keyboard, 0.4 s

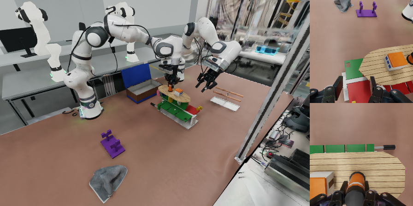R 124 521 970, -2 100 -1, -69 0 72, 31. L 306 479 852, -60 77 -24, -51 -14 85, 49. Camera 775, 0 58 82, 100 0 0

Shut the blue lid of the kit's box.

R> a66 r28 s51 x13 L> a25 r31 w106 k7 e7 l11 z23
